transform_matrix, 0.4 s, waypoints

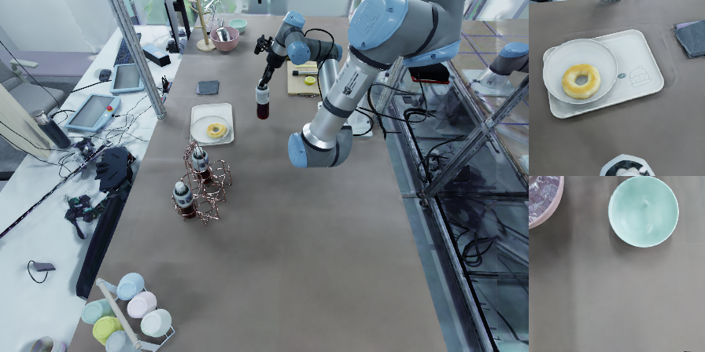R 476 -883 238, -1 -9 -100, -5 -99 9, 87. L 428 42 263, 42 -6 -91, -14 -99 0, 31. Camera 382 1117 1027, 2 -58 -81, -100 -3 0
right matrix: 0.999 -0.053 -0.009 0.476 -0.054 -0.995 -0.086 -0.883 -0.005 0.086 -0.996 0.238; gripper: 0.087
left matrix: 0.897 -0.143 0.419 0.428 -0.129 -0.990 -0.062 0.042 0.424 0.001 -0.906 0.263; gripper: 0.031

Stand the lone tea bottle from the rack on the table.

left matrix: 0.894 -0.152 0.422 0.420 -0.135 -0.988 -0.068 0.020 0.427 0.004 -0.904 0.209; gripper: 0.000
